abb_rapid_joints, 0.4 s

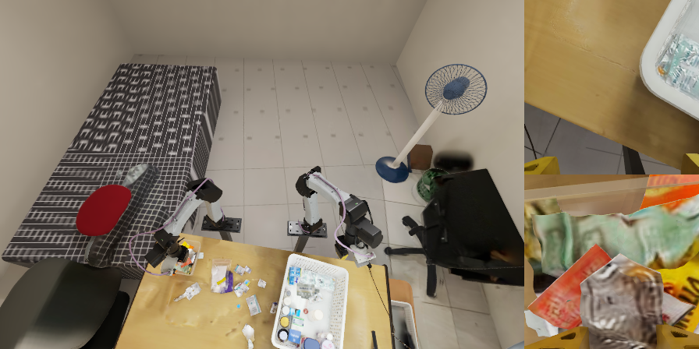R joints -37 85 60 -62 -2 -27, 210 -382 82, 7 -1 -100, -16 -99 0, 29. L joints 38 68 85 -84 8 16, 198 354 265, 40 14 -91, 33 -94 0, 55. Camera 482 18 1269, -54 -3 -84, -6 100 0
T_ROB_R: MoveAbsJ [-36.6,85.2,60.1,-61.6,-1.9,-27.5], vmax, fine, tool0;
T_ROB_R: g_MoveTo 29.4;
T_ROB_L: MoveAbsJ [37.5,68.2,85.4,-83.6,7.6,16.1], vmax, fine, tool0;
T_ROB_L: g_MoveTo 54.6;

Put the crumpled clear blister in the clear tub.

T_ROB_R: MoveAbsJ [-38.7,86.3,58.7,-58.7,-2.3,-27.6], vmax, fine, tool0;
T_ROB_R: g_MoveTo 25.8;
T_ROB_L: g_MoveTo 55.3;
